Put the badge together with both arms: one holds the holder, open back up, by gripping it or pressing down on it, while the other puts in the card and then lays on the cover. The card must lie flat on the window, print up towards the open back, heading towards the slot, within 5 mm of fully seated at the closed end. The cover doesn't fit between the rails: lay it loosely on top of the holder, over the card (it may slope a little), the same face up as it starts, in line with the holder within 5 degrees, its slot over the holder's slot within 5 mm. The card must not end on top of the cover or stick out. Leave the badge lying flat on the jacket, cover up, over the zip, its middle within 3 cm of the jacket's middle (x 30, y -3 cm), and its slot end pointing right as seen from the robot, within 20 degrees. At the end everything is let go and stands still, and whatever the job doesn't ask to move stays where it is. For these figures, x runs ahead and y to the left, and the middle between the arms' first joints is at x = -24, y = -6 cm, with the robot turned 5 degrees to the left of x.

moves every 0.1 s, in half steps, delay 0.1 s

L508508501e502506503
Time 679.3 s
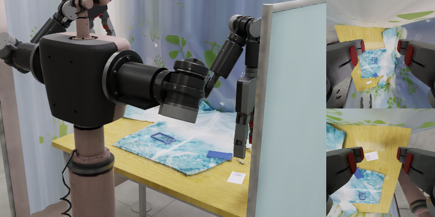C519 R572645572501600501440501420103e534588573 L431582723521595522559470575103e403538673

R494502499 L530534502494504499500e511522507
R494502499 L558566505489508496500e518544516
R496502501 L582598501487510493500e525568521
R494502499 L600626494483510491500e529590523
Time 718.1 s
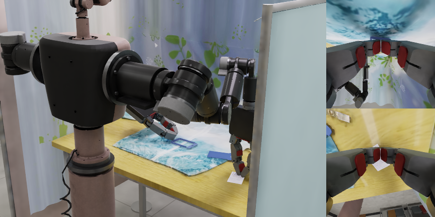C519 R576683596497600492557495418010e547607560 L515678678576550459547500588003e397591689

R500502500
R500502500
R500504500
hold
R500502500
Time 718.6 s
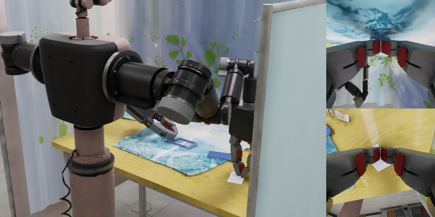C519 R576684596497600492557495418010e547608560 L515678678576550459547500588003e397591689

R500500500
hold
R500500500
hold
R489500493498504504500
R480498488497508505500
R484498490497506505500
R483500491497504505500
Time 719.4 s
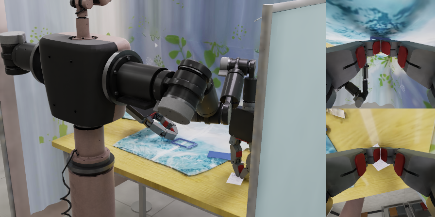C519 R574684593495599490554495416010e547607560 L515678678576550459547500588003e397591689

R480500488497506505500
R483500491498506504500
R485500491498506504500
R484500490497506505500
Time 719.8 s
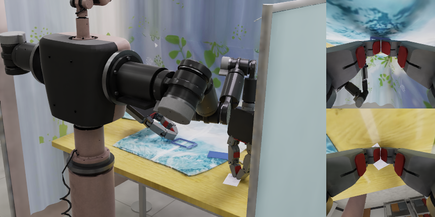C519 R571683591491599489551495414010e546607561 L515678678576550459547500588003e397591689

R485500491497506505500
R487500493
R488500494500504503500
R488500494498504504500
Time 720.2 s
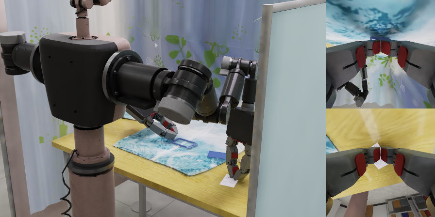C519 R568683589488598487548495413010e546607561 L515678678576550459547500588003e397591689

R491500495
R492500493498504501500
R492500496
R492500496500502503500
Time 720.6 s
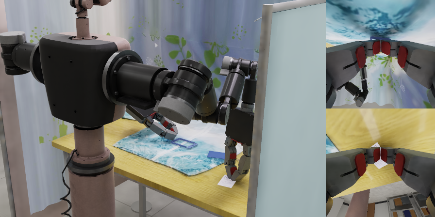C519 R565683588486598486546494411010e545607561 L515678678576550459547500588003e397591689

R495502497e508500497
R498502497498502501500
R495500497
R495500497500502503500
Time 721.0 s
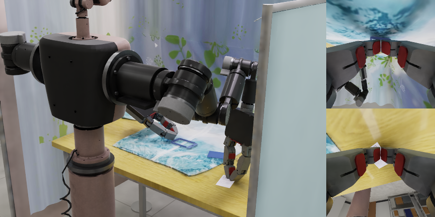C519 R564683588484598487545495411010e545608561 L515678678576550459547500588003e397591689

R495500497
R496500498
R496500498498502501500
R496500498
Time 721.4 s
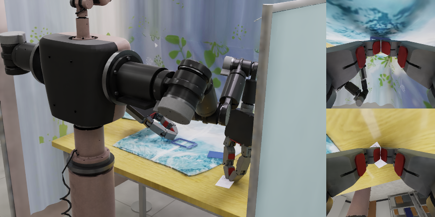C519 R563683587483598486544495410010e545608560 L515678678576550459547500588003e397591689

R496502498
R496502498498502501500
R495500497
R496500498
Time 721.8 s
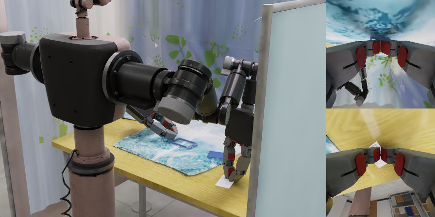C519 R563683587482597485543494410010e545608561 L515678678576550459547500588003e397591689

R496502498501502502500
R496500498
hold
hold
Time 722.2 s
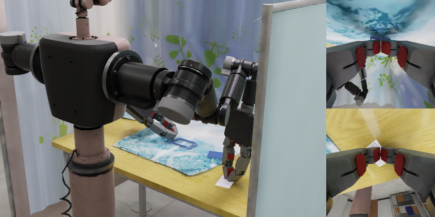C519 R562683586481597486542495410010e545608560 L515678678576550459547500588003e397591689

hold
hold
hold
R500502500
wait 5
R489500493498504504500
R480500488495508507500
R485500491498506504500
R487500493498504504500
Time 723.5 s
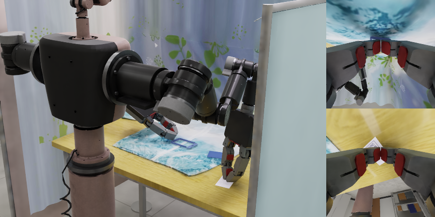C519 R560683585479597485539495408010e545608560 L515678678576550459547500588003e397591689

R484500490498506504500
R485500491498506504500
R485500491499506506500
R485500491499506506500
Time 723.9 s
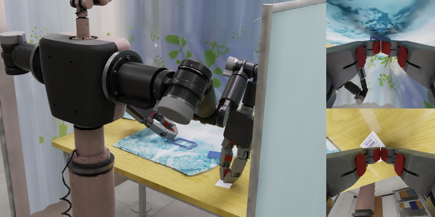C519 R557683583475596485535495407010e544609560 L515678678576550459547500588003e397591689

R487500493498506504500
R489500493
R489500493498502504500
R491500495498504504500
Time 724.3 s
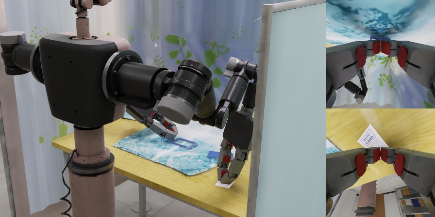C519 R555683582472595485532495405010e544610560 L515678678576550459547500588003e397591689

R491500495
R491502495500504503500
R492502496
R492500496
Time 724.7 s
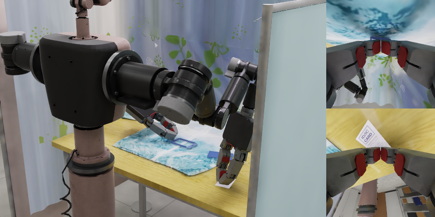C519 R553683581470594486530495405010e543610560 L515678678576550459547500588003e397591689

R492500496500502503500
R495500497e508504494
R496500498
R496502495498502501500
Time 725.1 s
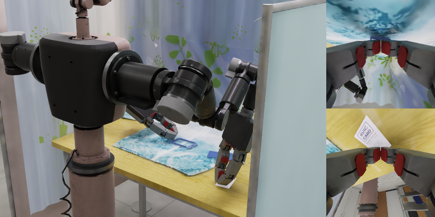C519 R552683580468594486529495404010e543611559 L515678678576550459547500588003e397591689

R495502497
R495500497
R495500497500502503500
R495502497
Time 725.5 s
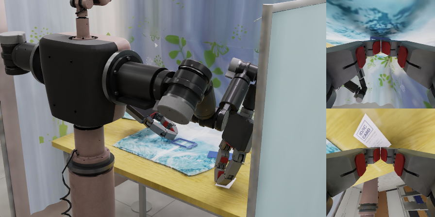C519 R551683580468594486527495404010e543611559 L515678678576550459547500588003e397591689

R496500498
R495500497498502501500
R493502495
R495500497
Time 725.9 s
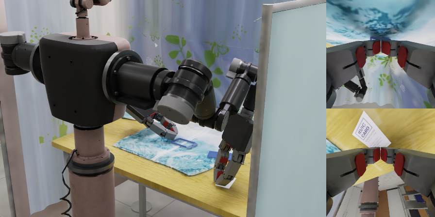C519 R551683579467593486526495404010e543612559 L515678678576550459547500588003e397591689

R496500498500502503500
R496502498
hold
hold
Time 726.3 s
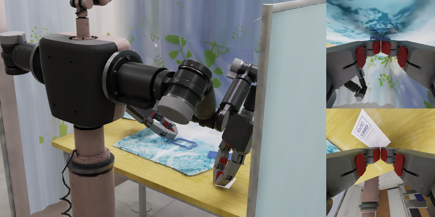C519 R550683579465593486525495403010e543612558 L515678678576550459547500588003e397591689

hold
R500494500
R500486500
R509486505500494497500
R520490512502486493500
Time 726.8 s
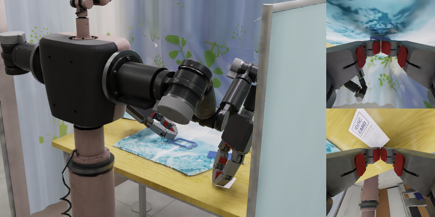C519 R549682578465592485526494404010e544611559 L515678678576550459547500588003e397591689

R524490514504484492500
R517492512502488493500
R519496511502486493500
R522500511502482493500
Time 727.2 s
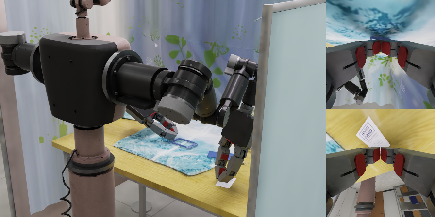C519 R553680580471594483535494406010e545609560 L515678678576550459547500588003e397591689

R522500511502484493500
R516500508503488495500
R515502506503488495500
R516502508503488495500
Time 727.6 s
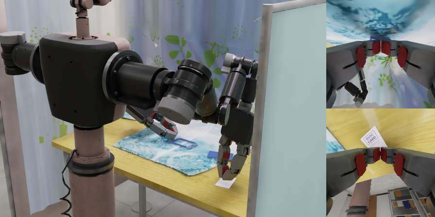C519 R557680583477596483545495411010e545608561 L515678678576550459547500588003e397591689

R515500506502488496500
R512500506502490496500
R511502504502490496500
R511502504502492496500
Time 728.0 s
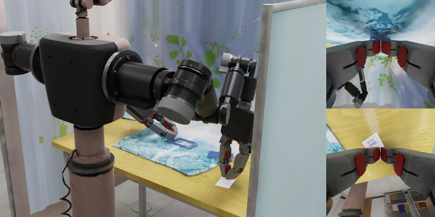C519 R560680584481597483552495415010e546608561 L515678678576550459547500588003e397591689

R508500504
R505502503502496499500
R505504503502494499500
R505504503502494499500
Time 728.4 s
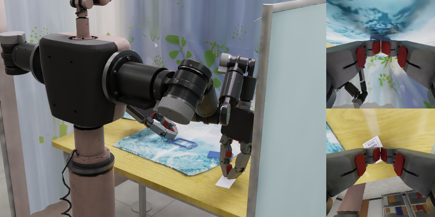C519 R561680585484597483556495417010e546608560 L515678678576550459547500588003e397591689

R507504502502496499500
R506504501500496497500
R504504502
R502504503502496499500
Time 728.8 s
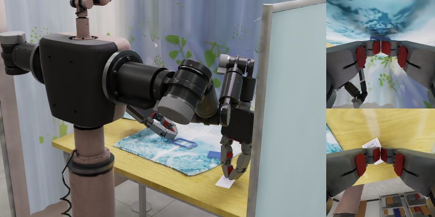C519 R562681585486598483558495419010e546608560 L515678678576550459547500588003e397591689

R504504502
R504504502502496499500
R504502502
R504502502
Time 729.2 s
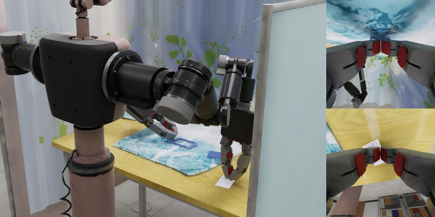C519 R563681586487598484560495420010e546609560 L515678678576550459547500588003e397591689

R504502502502496499500
R504502502
R504504502
R503504500502496499500
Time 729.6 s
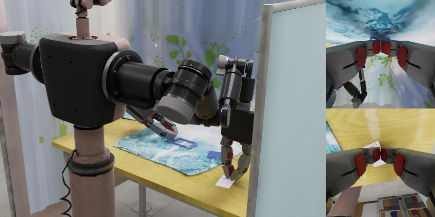C519 R564682586488598485561495421010e546609559 L515678678576550459547500588003e397591689

R504502502
hold
hold
hold
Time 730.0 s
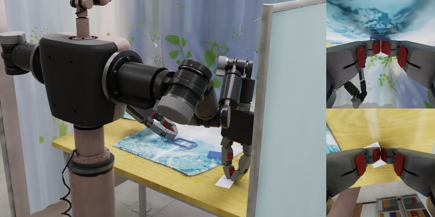C519 R564682586488598485563495422010e546610559 L515678678576550459547500588003e397591689

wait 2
R501502502
R504502502
R504500502
R504500502
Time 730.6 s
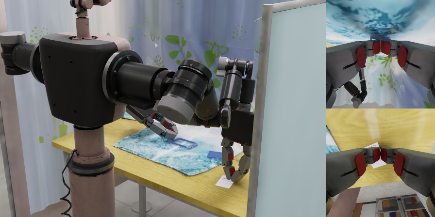C519 R565683586489598485563495422010e546610559 L515678678576550459547500588003e397591689

R504502502
R504502502
R505500503
R502500503
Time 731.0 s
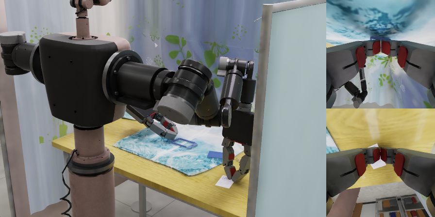C519 R566683587489598485563495422010e547609559 L515678678576550459547500588003e397591689

R500502500
R500504500
hold
R500502500
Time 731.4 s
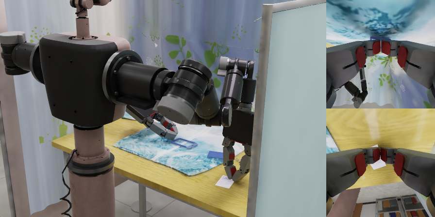C519 R566683587489598485563495422010e547609559 L515678678576550459547500588003e397591689

R500502500
R500504500
hold
R500502500
R500504500
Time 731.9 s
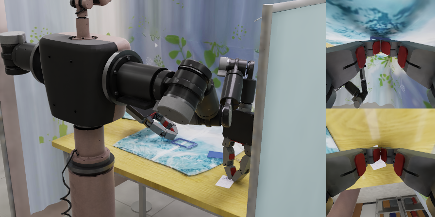C519 R566683588489598485563496422010e547609559 L515678678576550459547500588003e397591689

hold
R500500500
hold
R500498500
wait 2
R507500505500498497500
R515500509503496495500
R519500511503496495500
R522502511503494495500
R519502508505494496500
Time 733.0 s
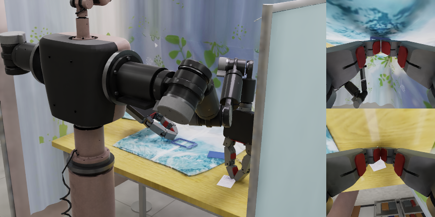C519 R569684589492599486565495424010e547609559 L515678678576550459547500588003e397591689

R515502506503496498500
R498500497498498501500
R481500489495500504500
R487500493
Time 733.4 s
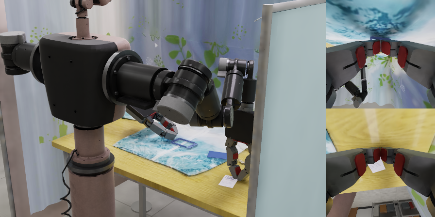C519 R570684589493599487567495426010e548609558 L515678678576550459547500588003e397591689

R485500491498500504500e508500494
R479500486497500505500e506502495
R480500485494500505500
R480500488494500505500
